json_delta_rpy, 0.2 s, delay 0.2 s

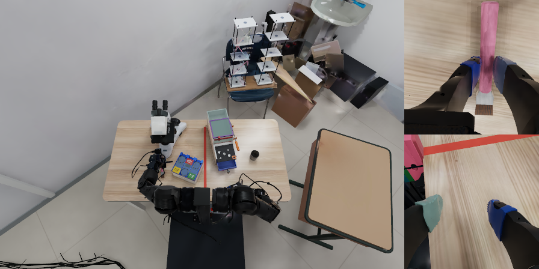R 129 -133 48, 19 86 -47, 98 -22 0, 43. L 301 292 26, 14 2 -99, 14 -99 0, 12. Camera -167 -11 1354, 47 2 -88, 1 -100 -2

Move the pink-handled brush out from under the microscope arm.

{"right": {"position": {"x": -0.2, "y": -0.4, "z": -0.3}, "grip": 0.44}, "left": {"position": {"x": -46.8, "y": -14.7, "z": 13.8}, "rotation": {"roll": -2.0, "pitch": 2.3, "yaw": -9.8}, "grip": 0.00}}
